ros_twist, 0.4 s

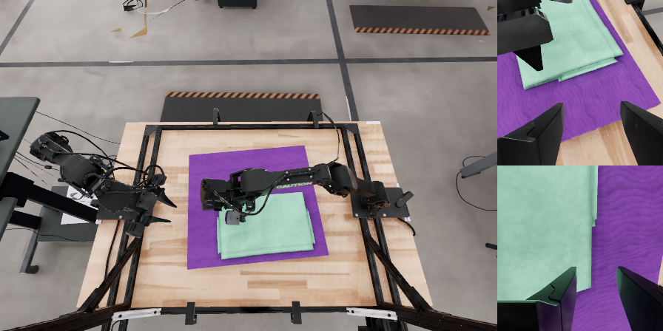R -42 105 132, -1 42 -91, -6 91 42, 28. L -91 247 245, -18 -69 -70, -97 25 0, 39. Camera -253 8 928, 42 0 -91, -1 -100 -1

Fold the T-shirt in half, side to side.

right_twist: {linear: {x: -0.001, y: 0.013, z: -0.020}, angular: {x: 0.01, y: 0.02, z: -0.02}}
right_gripper: {position: 0.028}
left_twist: {linear: {x: 0.000, y: 0.000, z: 0.000}, angular: {x: 0.00, y: 0.00, z: 0.00}}
left_gripper: {position: 0.040}
